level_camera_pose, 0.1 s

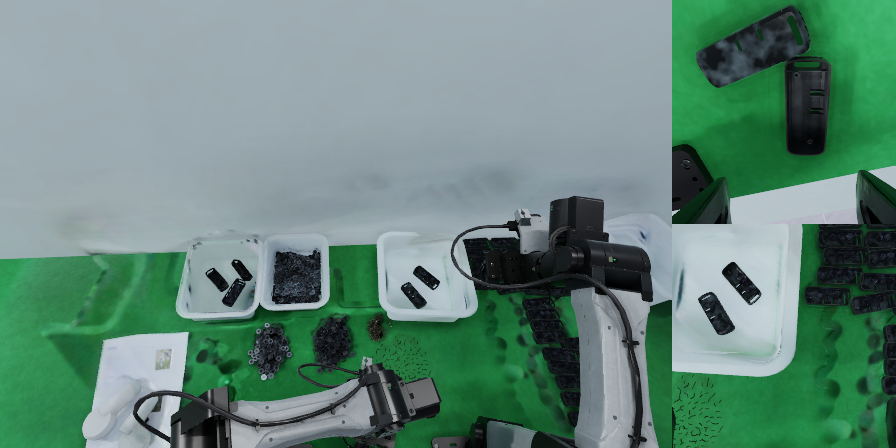R 336 577 344, -3 87 49, 100 1 3, 98. L 47 779 105, -7 100 0, 97 7 -22, 58. Camera 884, 0 78 63, 100 1 0
R584644336497587549600501503098 L512695276493600500597507478058

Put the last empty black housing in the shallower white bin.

L514693276497600502597503478059
